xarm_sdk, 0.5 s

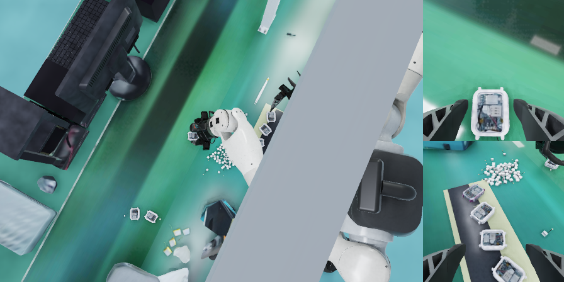R 207 -258 100, 46 55 -70, 76 -65 0, 65. L 527 -152 18, 54 10 -84, 18 -98 1, 47. Camera 427 61 1336, 2 -15 -99, -99 -13 0
right.set_servo_cartesian([206.6, -258.4, 99.8, -179.6, -45.8, 49.5])
right.set_gripper_position(667)
left.set_servo_cartesian([527.0, -152.5, 18.1, 179.6, -33.3, 10.7])
left.set_gripper_position(485)

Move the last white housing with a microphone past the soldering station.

right.set_servo_cartesian([206.7, -258.3, 99.9, -179.7, -45.8, 49.6])
right.set_gripper_position(680)
left.set_servo_cartesian([526.6, -152.3, 17.0, 180.0, -33.2, 10.0])
left.set_gripper_position(0)
